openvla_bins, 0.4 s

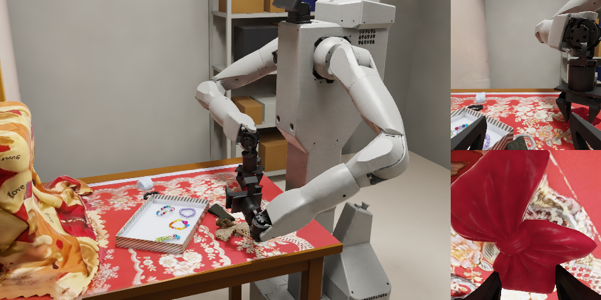R 95 155 1944, 2 94 35, 95 9 -28, 48. L 41 127 1696, -33 -55 77, 94 -11 32, 75. Camera 875, 0 -94 -34

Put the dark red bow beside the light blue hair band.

126 122 126 128 128 128 11 128 128 128 128 128 128 213
